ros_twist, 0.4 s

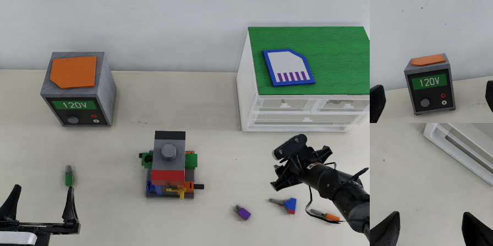R 317 -268 134, 57 11 -81, 51 -83 24, 60. L 187 297 262, 100 1 6, 2 -99 -12, 99. Camera 4 4 865, 51 0 -86, 1 -100 0

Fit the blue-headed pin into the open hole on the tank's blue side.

right_twist: {linear: {x: -0.074, y: -0.036, z: -0.050}, angular: {x: -0.17, y: 0.40, z: 0.54}}
right_gripper: {position: 0.068}
left_twist: {linear: {x: 0.000, y: 0.000, z: 0.000}, angular: {x: 0.00, y: 0.00, z: 0.00}}
left_gripper: {position: 0.099}
